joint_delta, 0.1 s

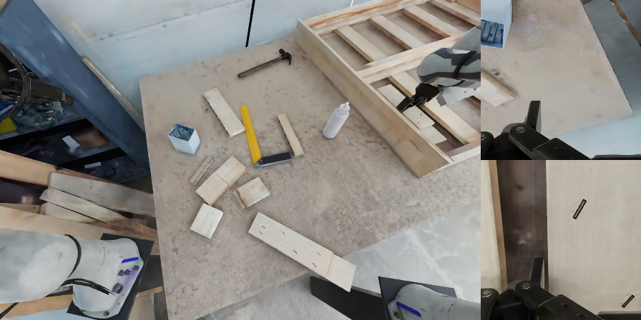R joints -11 58 1 -66 -1 123 -38, 749 -604 11, -1 0 -100, -46 89 1, 88. L joints 3 -62 9 -160 5 127 5, 350 539 384, 48 0 -88, -1 100 0, 88. Camera 70 9 684, 47 13 -88, 14 -99 -7

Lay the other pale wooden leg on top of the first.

R500460500499501464500501
